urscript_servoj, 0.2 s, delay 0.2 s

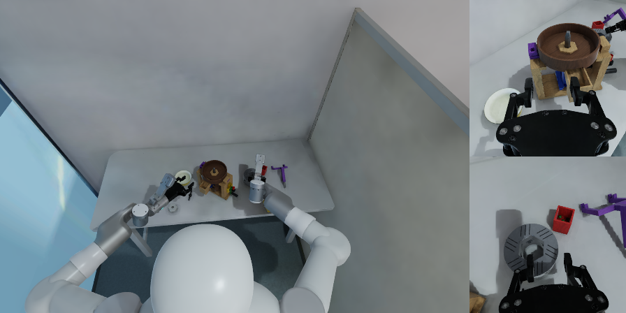R joints 69 33 -81 -77 106 18 -56, 653 -199 88, 74 -13 -66, -17 -99 1, 40. L joints -49 60 64 -102 -63 7 -2, 564 140 188, 76 -60 -25, -63 -77 -7, 45. Camera -57 -51 1142, 63 -3 -78, -3 -100 1
servoj([1.1976, 0.5744, -1.4117, -1.3406, 1.8515, 0.3111, -0.9854]) # right
rq_move(112) # right
servoj([-0.8540, 1.0507, 1.1196, -1.7743, -1.1077, 0.1303, -0.0365]) # left
rq_move(91) # left

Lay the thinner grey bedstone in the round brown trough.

servoj([1.1781, 0.5443, -1.4155, -1.3089, 1.8317, 0.2566, -1.0199]) # right
rq_move(107) # right
servoj([-0.8774, 1.1236, 1.0810, -1.7801, -1.2400, 0.2553, 0.0072]) # left
rq_move(94) # left
